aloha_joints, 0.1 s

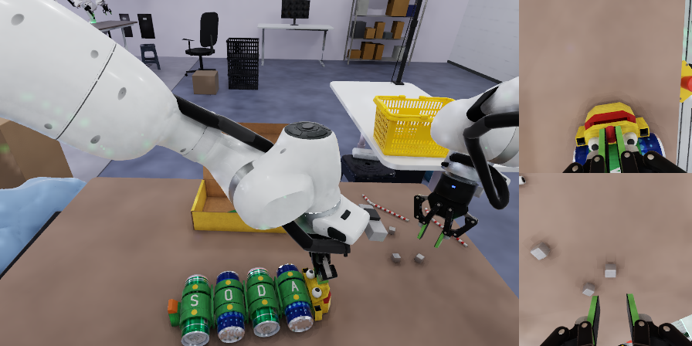R joints -13 -4 6 -137 14 117 34, 415 -414 80, -22 21 -95, -71 -70 1, 36. L joints -28 12 -33 -123 5 143 20, 290 -125 87, 3 -18 -98, -99 -16 0, 14. Camera -113 2 595, 84 1 -54, 2 -100 1
[-0.492, 0.208, -0.580, -2.144, 0.085, 2.496, 0.349, 0.16, -0.220, -0.072, 0.105, -2.387, 0.239, 2.041, 0.587, 0.41]

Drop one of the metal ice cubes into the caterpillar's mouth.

[-0.390, 0.106, -0.670, -2.353, -0.216, 2.802, 0.607, 0.00, -0.220, -0.072, 0.105, -2.387, 0.240, 2.041, 0.587, 0.41]
